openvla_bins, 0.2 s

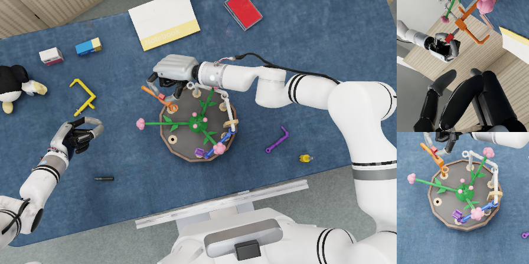R -100 -97 812, -45 79 41, -85 -53 8, 14, tips -20 103 112, -37 118 136, -30 83 79, -44 83 63, -60 81 54. L -267 -19 806, 77 -63 12, -47 -43 77, 22, tips 17 99 119, 42 120 139, 32 81 77, 43 81 61, 56 86 48. Camera 1008, 0 -10 -99

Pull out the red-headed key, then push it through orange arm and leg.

128 128 129 128 128 128 0 128 128 128 128 128 128 128 128 128 128 128 128 128 128 128 128 128 128 128 128 128 70 128 128 128 128 128 128 128 128 128 128 128 128 128 128 128
